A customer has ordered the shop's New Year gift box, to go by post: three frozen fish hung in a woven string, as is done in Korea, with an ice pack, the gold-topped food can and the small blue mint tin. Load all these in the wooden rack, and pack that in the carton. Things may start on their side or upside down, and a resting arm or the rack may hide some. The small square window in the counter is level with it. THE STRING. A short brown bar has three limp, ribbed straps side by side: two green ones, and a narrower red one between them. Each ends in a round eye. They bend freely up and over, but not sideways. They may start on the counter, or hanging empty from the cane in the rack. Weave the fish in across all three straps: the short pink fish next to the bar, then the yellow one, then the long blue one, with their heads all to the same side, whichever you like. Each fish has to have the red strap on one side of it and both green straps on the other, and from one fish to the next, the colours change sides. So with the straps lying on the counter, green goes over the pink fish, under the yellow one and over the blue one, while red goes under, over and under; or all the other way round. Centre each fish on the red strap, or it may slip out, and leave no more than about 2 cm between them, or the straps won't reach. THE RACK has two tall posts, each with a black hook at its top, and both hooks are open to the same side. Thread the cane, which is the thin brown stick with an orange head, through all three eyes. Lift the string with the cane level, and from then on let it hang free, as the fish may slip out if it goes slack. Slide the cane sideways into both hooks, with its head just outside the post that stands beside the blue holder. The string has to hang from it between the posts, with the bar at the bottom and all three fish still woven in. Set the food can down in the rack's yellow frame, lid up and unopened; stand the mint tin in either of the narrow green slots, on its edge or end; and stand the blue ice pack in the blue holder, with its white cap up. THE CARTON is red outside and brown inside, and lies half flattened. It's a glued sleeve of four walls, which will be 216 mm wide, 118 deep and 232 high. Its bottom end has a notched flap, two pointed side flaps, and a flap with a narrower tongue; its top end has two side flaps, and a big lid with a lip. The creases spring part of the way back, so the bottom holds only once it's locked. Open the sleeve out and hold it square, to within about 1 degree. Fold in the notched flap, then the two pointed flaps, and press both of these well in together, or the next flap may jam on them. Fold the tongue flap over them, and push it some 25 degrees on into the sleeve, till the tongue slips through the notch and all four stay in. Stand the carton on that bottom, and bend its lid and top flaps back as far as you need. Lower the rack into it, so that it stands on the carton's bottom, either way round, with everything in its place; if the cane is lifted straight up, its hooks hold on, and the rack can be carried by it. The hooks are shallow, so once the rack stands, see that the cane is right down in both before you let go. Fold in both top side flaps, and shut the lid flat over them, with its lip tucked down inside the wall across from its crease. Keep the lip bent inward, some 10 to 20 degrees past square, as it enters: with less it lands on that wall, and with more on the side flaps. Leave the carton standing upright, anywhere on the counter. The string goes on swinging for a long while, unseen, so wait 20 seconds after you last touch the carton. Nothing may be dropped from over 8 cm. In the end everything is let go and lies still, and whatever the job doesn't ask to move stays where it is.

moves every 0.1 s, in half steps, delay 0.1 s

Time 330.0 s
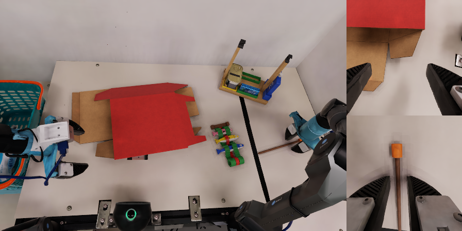C561 R628673326508600502531499405028 L446655308558580518525505403092

hold
hold
hold
hold
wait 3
R500500500500502500472
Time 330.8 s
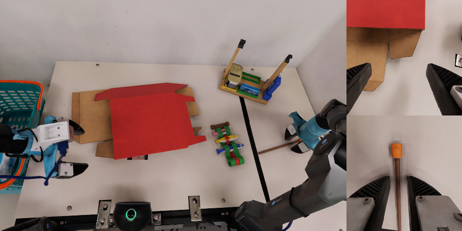C561 R628673326509600502532499405028 L446655308558580518525505403092

R500500500500500500472
R500500500500500500486
R500500500500500500494
R500500500500500500494
R500500500500500500494
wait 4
R489494494499500502494
R482488488499502504494
R472486484
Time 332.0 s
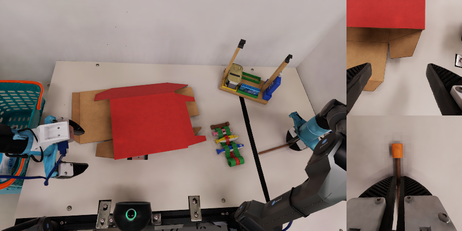C561 R628673326508600502531499405007 L446655308558580518525505403092

R463482482
R456486484
R451490488
R448494488
R446494487
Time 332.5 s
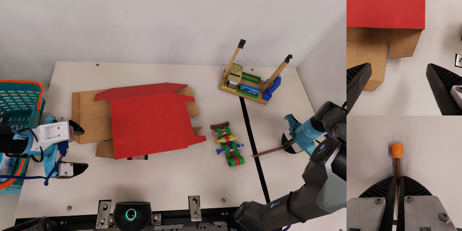C561 R621672322507600501530499405007 L446655308558580518525505403092

R455494489
R462494489
R478494495
R492492501
R499492504
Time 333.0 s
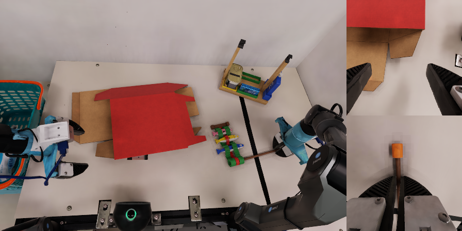C561 R613672319506600500530498405007 L446655308558580518525505403092

R500492503
R500492503
R500492503
R500492503
R500492503
R500494503
R499496502
hold
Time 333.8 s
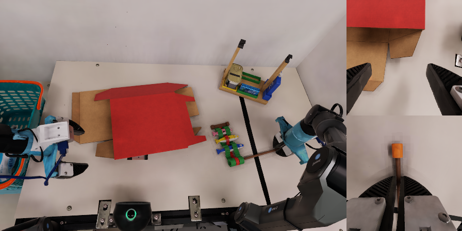C561 R613672320507600501530499405007 L446655308558580518525505403092

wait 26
R497500497
R493500496
R488500495
R484500494
R481500495
R481500495
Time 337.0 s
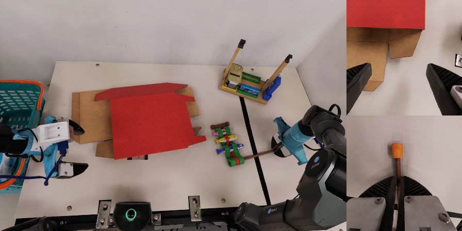C561 R610671319507600501530499405007 L446655308558580518525505403092

R481500495
R481500495
R480500496
R480500496
R480500496
